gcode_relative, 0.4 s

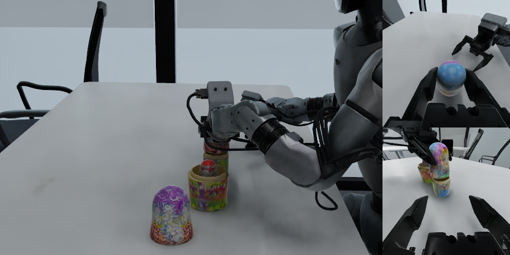R 240 -172 59, 60 77 -22, 78 -62 -2, 81. L 278 -97 110, 13 -90 -42, -99 -15 0, 46. Camera 247 907 460, 8 -94 -32, -100 -8 0

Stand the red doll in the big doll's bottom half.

T1 G91 G1 X0.0 Y0.0 Z0.0 A0.0 B0.0 C0.0 S81.8
T2 G91 G1 X-0.7 Y-2.9 Z-6.9 A0.0 B0.0 C0.0 S1.9
